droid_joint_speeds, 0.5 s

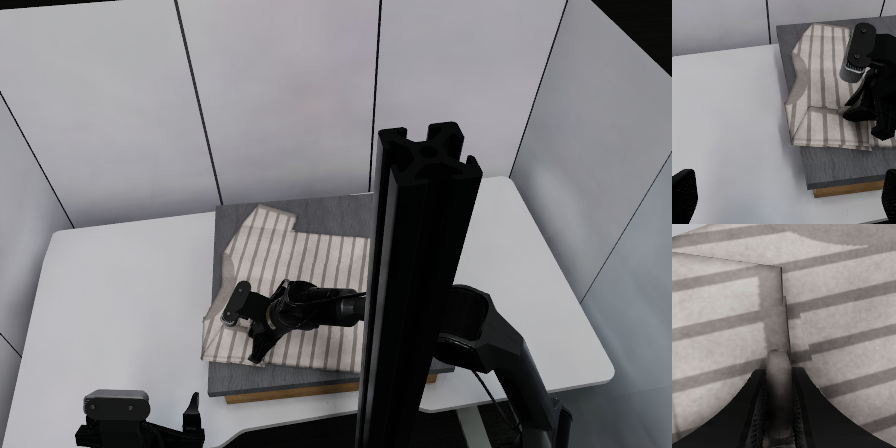R joints 59 123 -91 -12 34 3, 301 130 122, 35 38 -85, 87 -48 14, 12. L joints 1 0 -30 -11 62 12, 111 269 285, 87 -16 -46, -19 -98 -2, 99. Camera -258 74 1049, 65 -11 -75, -17 -99 0

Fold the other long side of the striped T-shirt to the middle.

[0.06, -0.33, 0.17, 0.10, -0.10, -0.17, 1.00, 0.00, 0.00, 0.00, 0.00, 0.00, 0.00, 0.00]
